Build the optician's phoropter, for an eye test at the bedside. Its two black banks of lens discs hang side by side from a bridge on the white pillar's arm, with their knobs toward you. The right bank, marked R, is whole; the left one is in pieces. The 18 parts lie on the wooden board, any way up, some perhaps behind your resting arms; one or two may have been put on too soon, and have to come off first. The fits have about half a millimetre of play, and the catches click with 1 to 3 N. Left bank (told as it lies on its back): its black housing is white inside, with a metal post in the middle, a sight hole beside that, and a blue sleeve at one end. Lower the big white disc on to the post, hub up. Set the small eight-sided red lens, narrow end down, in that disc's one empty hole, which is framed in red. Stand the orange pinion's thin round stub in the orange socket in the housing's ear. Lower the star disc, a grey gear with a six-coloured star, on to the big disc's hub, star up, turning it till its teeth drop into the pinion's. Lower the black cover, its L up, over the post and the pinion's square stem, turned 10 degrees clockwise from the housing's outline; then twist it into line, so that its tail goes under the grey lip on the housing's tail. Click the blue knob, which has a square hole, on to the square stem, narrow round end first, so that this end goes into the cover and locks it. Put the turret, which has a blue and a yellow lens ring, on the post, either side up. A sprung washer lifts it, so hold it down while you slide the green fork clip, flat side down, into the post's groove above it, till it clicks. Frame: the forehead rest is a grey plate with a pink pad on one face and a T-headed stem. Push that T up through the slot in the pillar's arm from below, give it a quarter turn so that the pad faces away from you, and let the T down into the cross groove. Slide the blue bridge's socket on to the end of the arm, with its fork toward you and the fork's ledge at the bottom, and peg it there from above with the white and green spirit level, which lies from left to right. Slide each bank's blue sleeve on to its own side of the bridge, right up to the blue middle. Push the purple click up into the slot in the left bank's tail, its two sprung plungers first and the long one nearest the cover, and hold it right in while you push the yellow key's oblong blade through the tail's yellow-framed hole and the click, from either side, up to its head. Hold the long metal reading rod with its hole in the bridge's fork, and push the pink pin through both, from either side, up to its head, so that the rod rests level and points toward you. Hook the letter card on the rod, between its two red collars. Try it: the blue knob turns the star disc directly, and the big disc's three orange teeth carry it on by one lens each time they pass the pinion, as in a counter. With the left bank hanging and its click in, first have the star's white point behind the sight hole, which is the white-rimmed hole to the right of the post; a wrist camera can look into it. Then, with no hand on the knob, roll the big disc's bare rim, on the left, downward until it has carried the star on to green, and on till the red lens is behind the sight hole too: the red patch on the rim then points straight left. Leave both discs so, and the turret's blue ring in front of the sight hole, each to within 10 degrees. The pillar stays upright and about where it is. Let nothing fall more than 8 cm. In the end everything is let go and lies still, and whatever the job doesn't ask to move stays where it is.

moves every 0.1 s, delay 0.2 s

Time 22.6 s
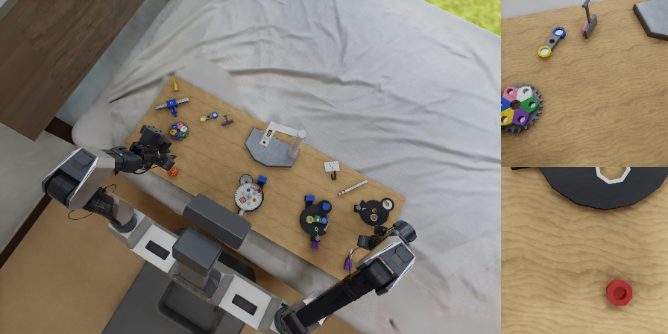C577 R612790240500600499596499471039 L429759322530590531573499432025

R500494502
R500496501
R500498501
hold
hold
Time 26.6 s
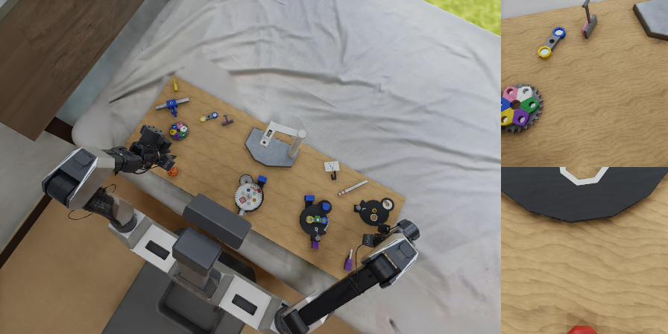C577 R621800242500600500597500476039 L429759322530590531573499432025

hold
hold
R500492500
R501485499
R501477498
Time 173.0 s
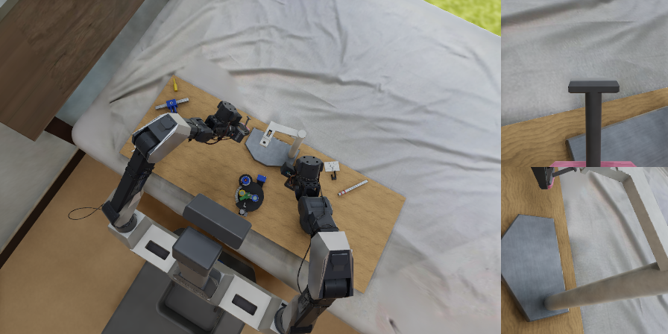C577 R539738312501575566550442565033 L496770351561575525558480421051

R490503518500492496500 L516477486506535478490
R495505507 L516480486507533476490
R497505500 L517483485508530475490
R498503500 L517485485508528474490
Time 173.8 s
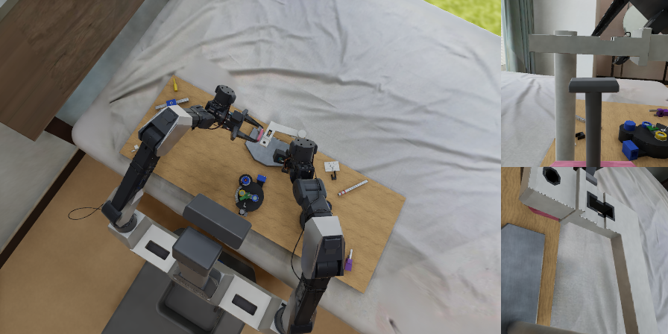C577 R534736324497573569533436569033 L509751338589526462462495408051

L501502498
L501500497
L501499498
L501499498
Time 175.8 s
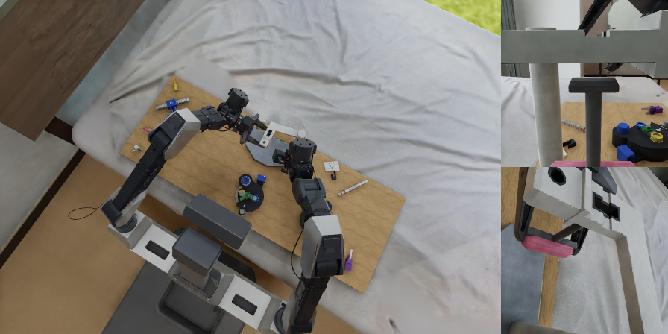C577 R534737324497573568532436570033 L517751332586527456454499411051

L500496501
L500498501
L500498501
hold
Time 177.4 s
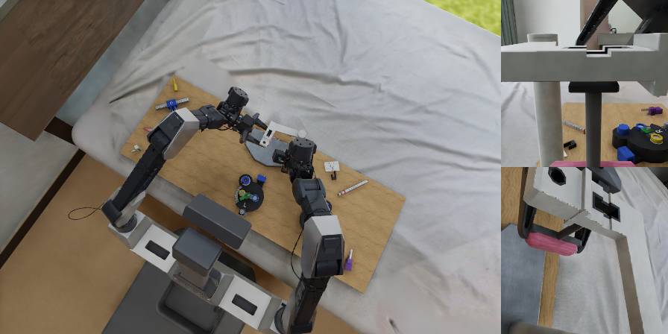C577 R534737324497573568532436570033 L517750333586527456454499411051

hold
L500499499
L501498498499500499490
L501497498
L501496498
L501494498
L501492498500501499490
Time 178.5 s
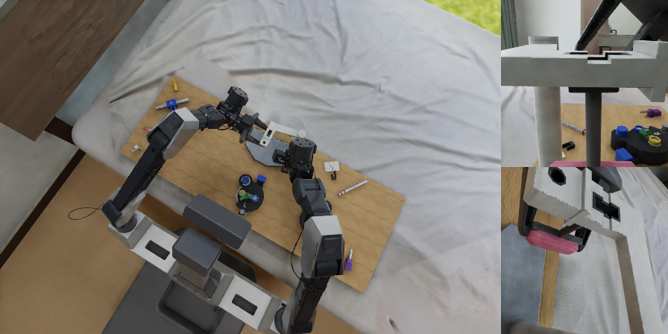C577 R534737324497573568532436570033 L517749333585526455454498411051

hold
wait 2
L503497498501501498490
L505496498502502496490
L503496499502501497490
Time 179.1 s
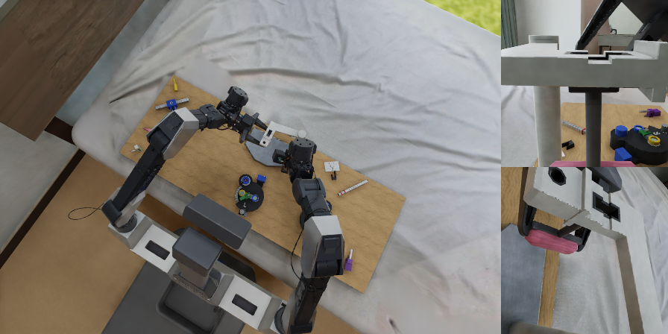C577 R534737324497573568532436570033 L517749333585527455454497411051

L500496501
L499496500
L499496499
L500496498
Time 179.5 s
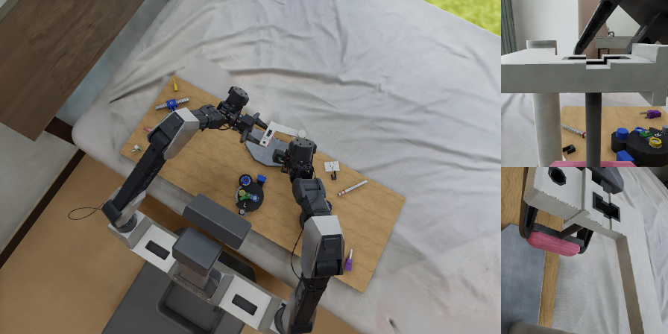C577 R534737324497573568532436570033 L518748332586525455453500412051

L501496496
L502498497
L502498497
L503499497
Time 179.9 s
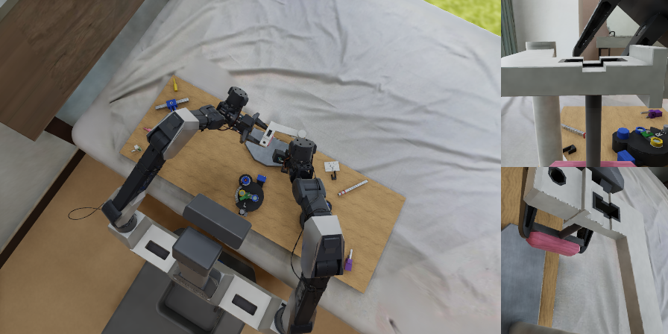C577 R534737324497573568532436570033 L517748332586525455454501411051

L504499498
L503500500
L502499502
L501499503
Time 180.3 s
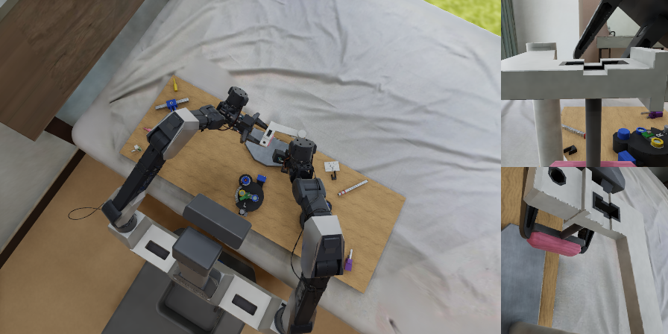C577 R534737324497573568532436570033 L518748332586525455454501411051

L500499503
L498498502
L497498501
L499497498
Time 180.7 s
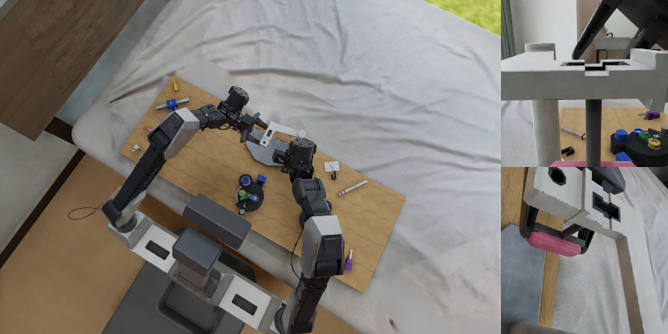C577 R534737324497573568532436570033 L518748332585524454452500412051

L499498496
L501499497
L503500498
L502500499
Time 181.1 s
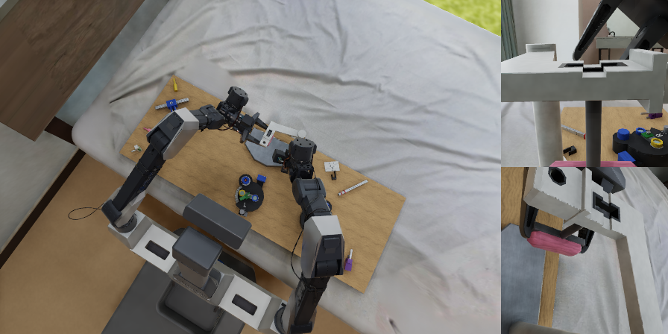C577 R534737324497573568532436570033 L518748332586525455454501411051

hold
L501502499
L501502499
L501502499
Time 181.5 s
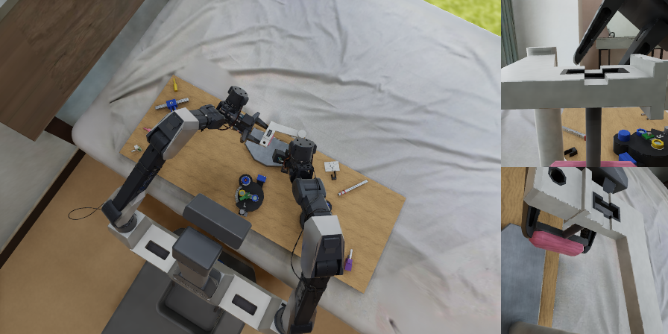C577 R534737324497573568532436570033 L518747332586525455454501411051

L501502498
L501501498
L500502498
L500502498
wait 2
L500498499
L500495500
L500494500
L500492500500500500490
L500489501
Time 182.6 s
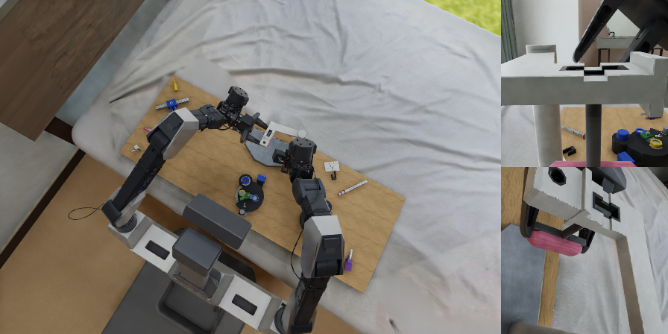C577 R534737324497573568532436570033 L518748332586525455453500412051

L500489501
L500488501501500499490
L500487501
L500487501
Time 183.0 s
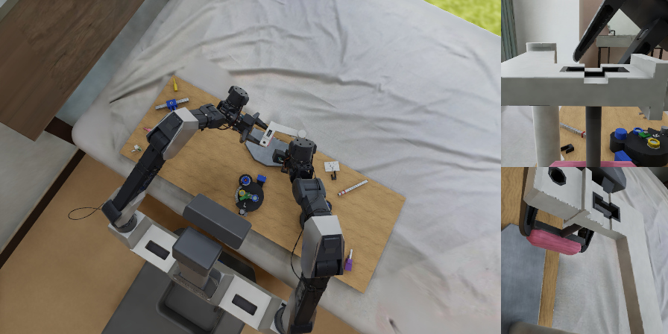C577 R534737324497573568532436570033 L517747332585526455454498411051

L501489501
L501491501
L501491501
L500491501
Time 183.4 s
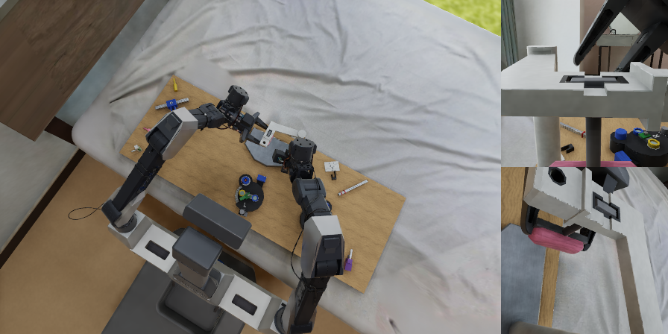C577 R534737324497573568532436570033 L517746332585527455454498411051

L501492501
L500494501
L500498500
hold
hold
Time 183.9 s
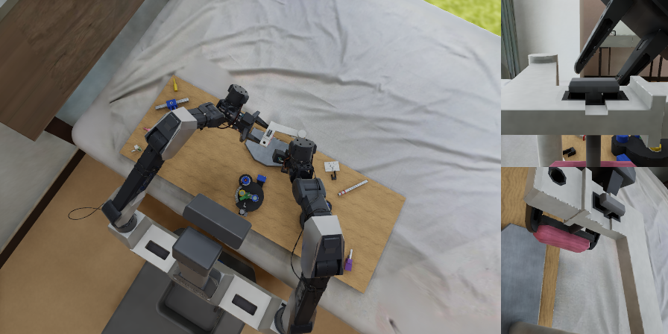C577 R534737324497573568532436570033 L517745332586526455454499411051

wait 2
L499501501500494501490
L499501501500488502490
L498500500500481502490
L498499500500476501490
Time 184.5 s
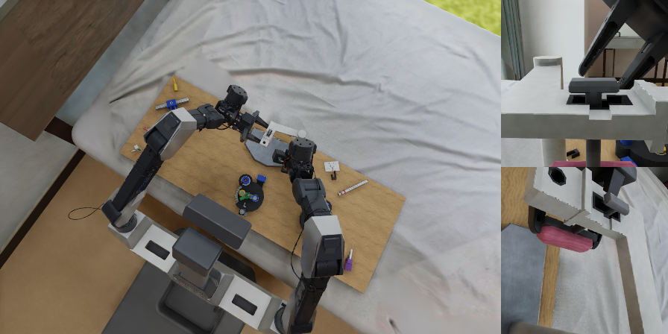C577 R534737324497573568532436570033 L518744333588526460459499409051

L497499498500474501490
L497499498500474501490
L498499498500474500490
L498499498500474500490
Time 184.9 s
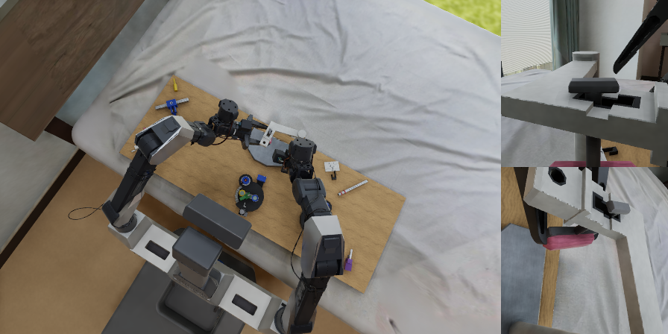C577 R534737324497573568532436570033 L518745334596528493493499400051

L498502498500474501490
L498503498500474501490
L498504498499474501490
L499504498499474501490
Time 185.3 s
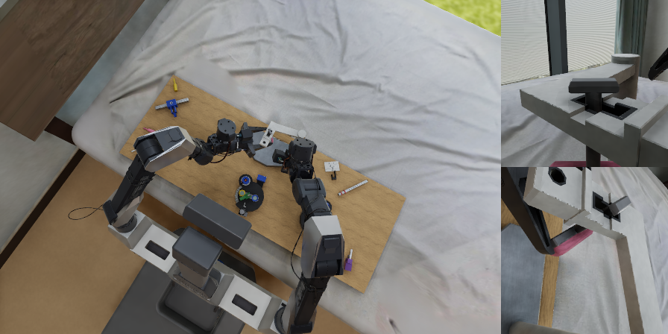C577 R534737324497573568532436570033 L518744335591528530531499405051

L499505498500473501490
L499505499500473501490
L500507499499474501490
L500507500499474501490
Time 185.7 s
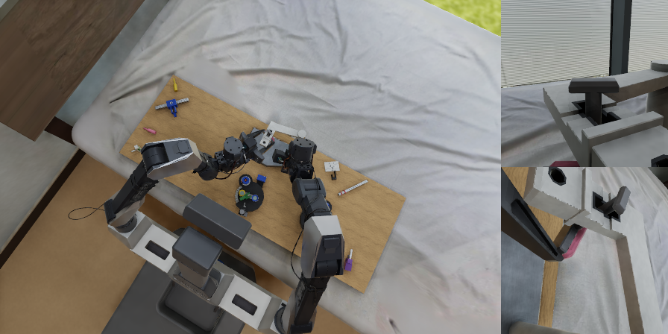C577 R534737324497573568532436570033 L517743334576528558561499421051

L500507500500479501490
L500507500500484501490
L500508501499491502490
L499508501499496502490
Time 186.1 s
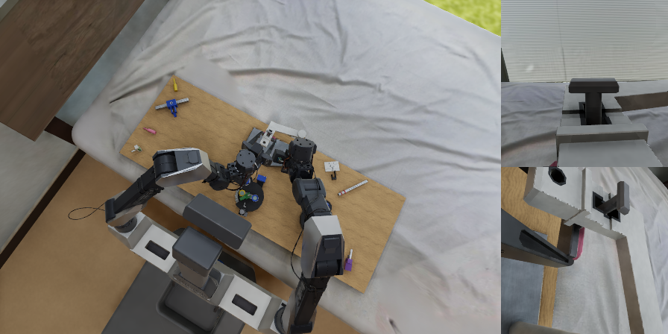C577 R534737324497573568532436570033 L517742335550527582586498449051

L498507502
L498507502
L498507502
L498507502
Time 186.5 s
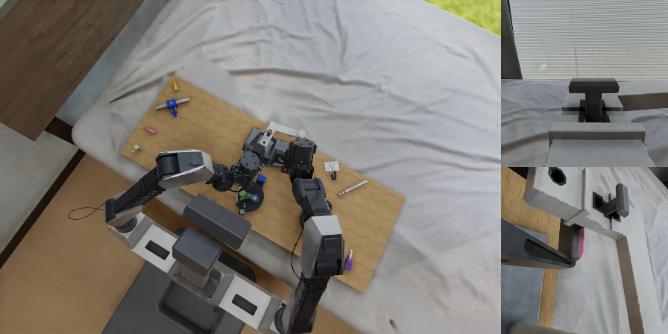C577 R534737324497573568532436570033 L517743335546528585588498453051

L499505502
L499503502
hold
hold
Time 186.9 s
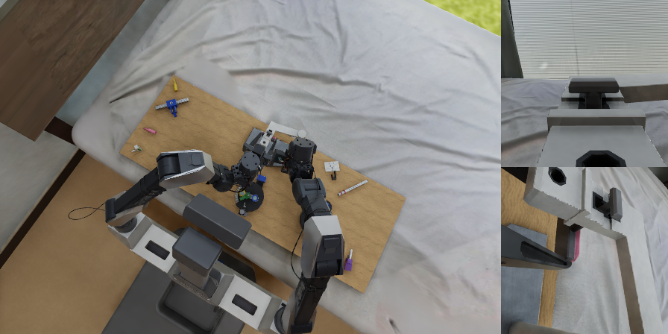C577 R534737324497573568532436570033 L517744335545528585589499454051

hold
L500501500
L500501500501500500490
L500502499
L500503499
L499504499
L499505499500500502490
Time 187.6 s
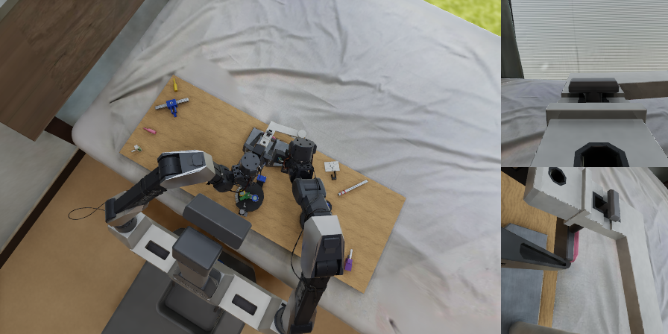C577 R534737324497573568532436570033 L517745335545528585589499454051

L499505499
L499503500
L499504500
L499504500
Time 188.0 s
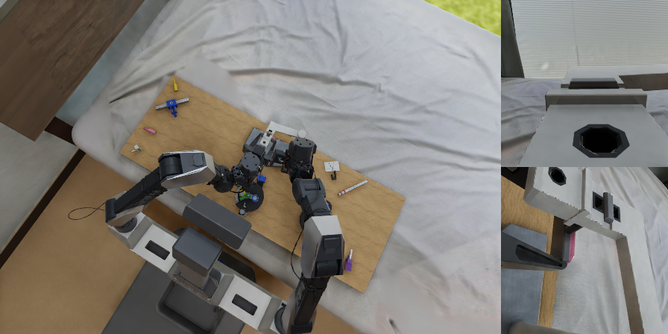C577 R534737324497573568532436570033 L517746335544528585589499454051

L499504500
L499504500
L499504500
L499504500
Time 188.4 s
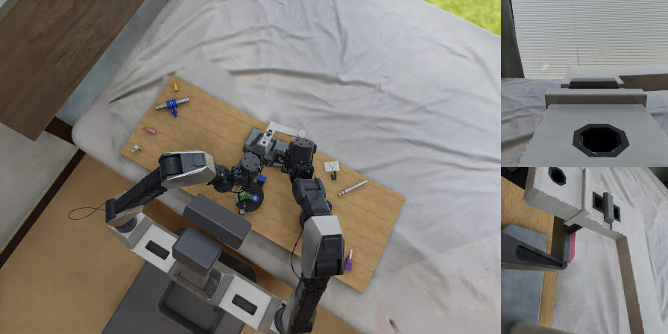C577 R534737324497573568532436570033 L517746335544528585589499454051

L499504500
L499504500
L499503500
L499503500
L499503500
L499503500
L499503500
L499503500
L500501500
L500499500500501500490
L500499500500501500514
L500499501500500500508
L500499501500500500506
L502491501501500497500
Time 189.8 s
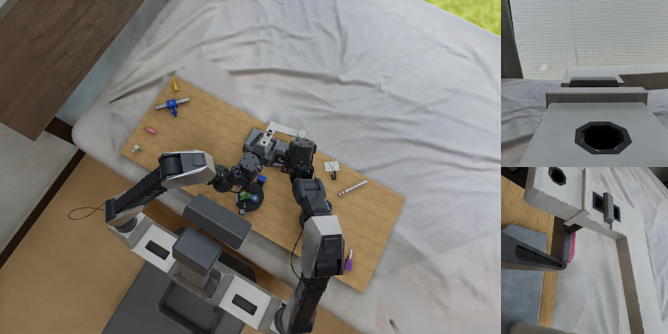C577 R534737324497573568532436570033 L517746335545527585588499453052

L502488501501500496500
L503487500501500496500
L502490500501500497500
L502491500
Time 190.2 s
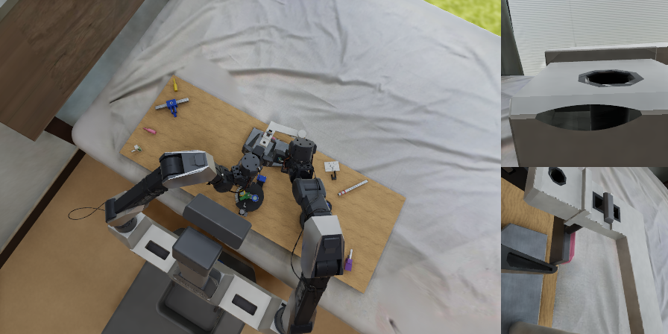C577 R534737324497573568532436570033 L516749335544530585588502453059

L501494500
L501497500
L501498500
hold
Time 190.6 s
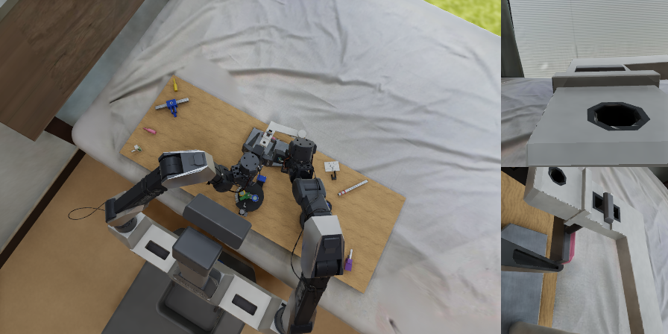C577 R534737324497573568532436570033 L516747335544528585589501454059

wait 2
L497497493
L493495486
L485497484499499500482
L478500485498498500482
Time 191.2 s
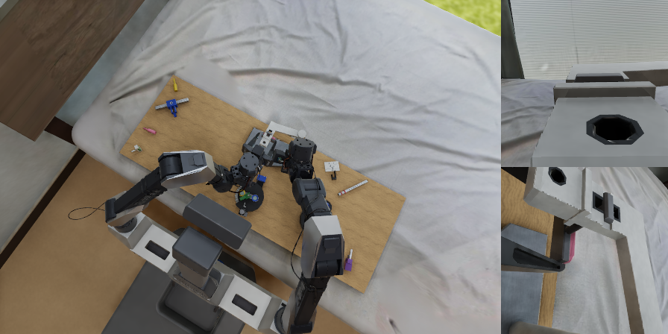C577 R534737324497573568532436570033 L516746334544528585589500454059

L467508498497496502490
L460515509496494503500
L453521519495492503500
L448525526495491504500
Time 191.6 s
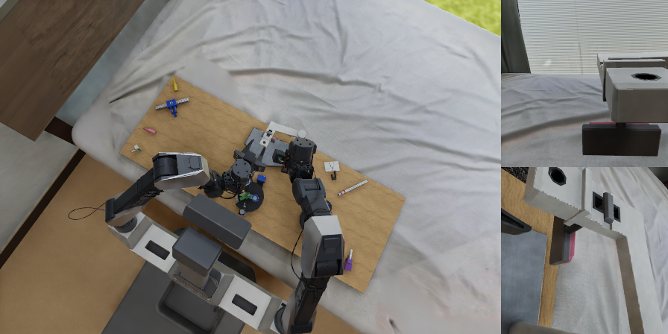C577 R534737324497573568532436570033 L507747330542531585590500456042

L447528528494490504500
L446528528493489504500
L446528527493489504500
L445528527493489504500
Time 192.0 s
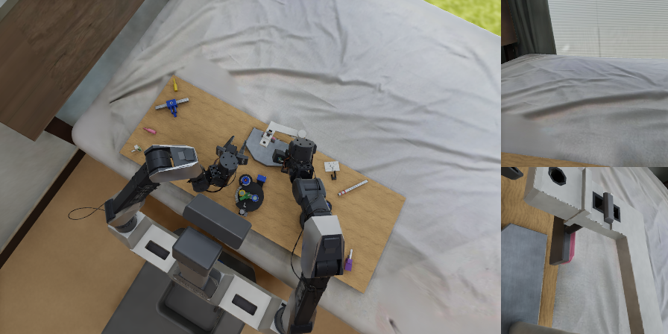C577 R534737324497573568532436570033 L488757338531539587594499467042

L445530527492488504500
L444531527492487504500
L444530527492487503500
L443531526492486503500
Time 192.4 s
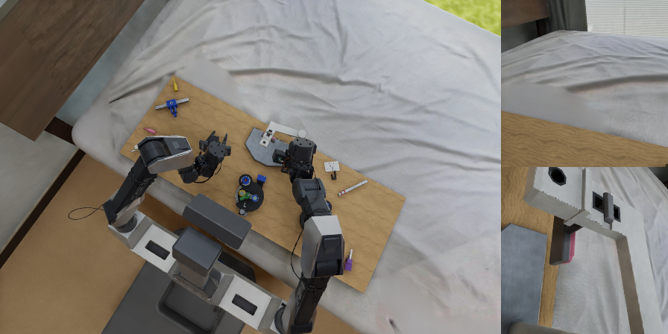C577 R534737324497573568532436570033 L472766346519547586598499479042

L442532525491486503500
L443533525491485502500
L442532525491484502500
L442532525491484501500
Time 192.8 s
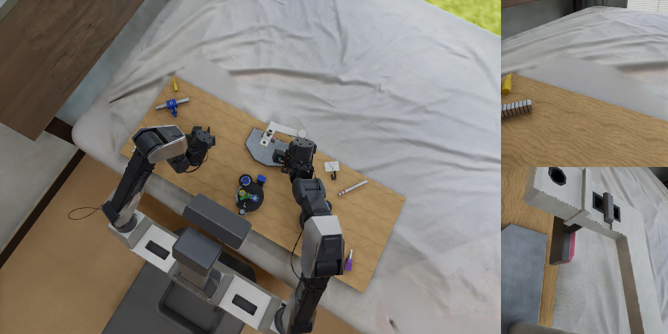C577 R534737324497573568532436570033 L450778357503557582600498497042

L444530524492484500500
L445529523492484500500
L454525518493487501500
L462520515495489501500
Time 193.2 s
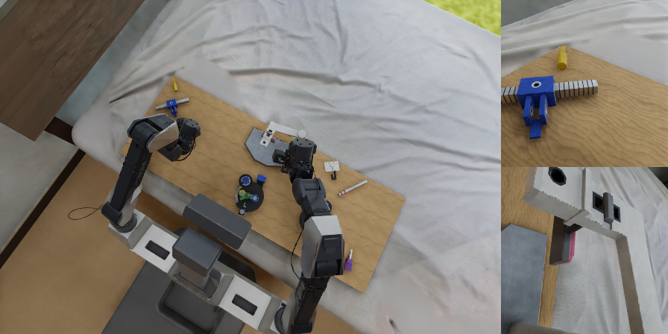C577 R534737324497573568532436570033 L431788366489566574599498517042

L478513507497493500500
L489507502498497500500
L496504499
L498503499
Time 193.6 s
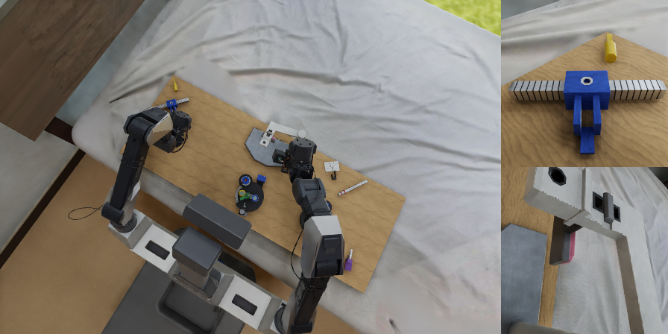C577 R534737324497573568532436570033 L420794371480570569596499529042

L498503499
L498503499
L498502499
L498501499
hold
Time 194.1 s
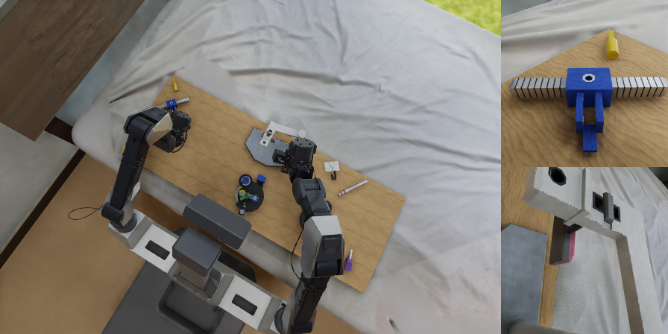C577 R534737324497573568532436570033 L419795371480570568596499529042

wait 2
L498498508
L496496516
L493496523
L492499524
L492504521
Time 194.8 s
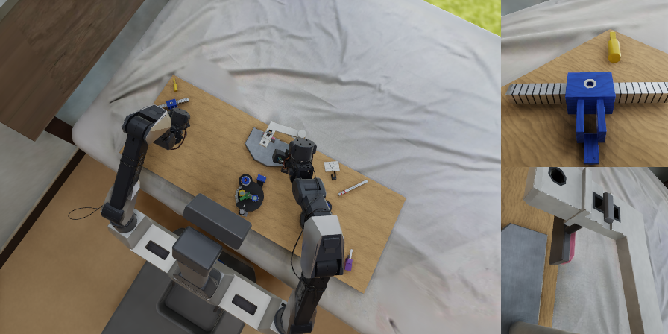C577 R534737324497573568532436570033 L419795373480571567596499529042

L493508516
L495509510499499502500
L497508508
L498507507
